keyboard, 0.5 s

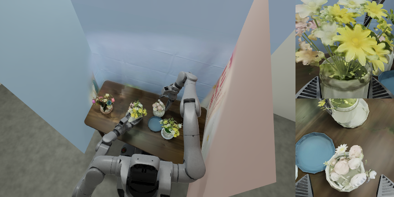R 154 1236 705, -36 93 -11, -29 0 96, 119. L -63 1305 630, 58 31 75, 79 -1 -61, 86. Camera 1384, 2 85 52, 100 -2 0

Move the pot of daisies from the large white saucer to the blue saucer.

R> x1 L> d47 s25 e4 x5
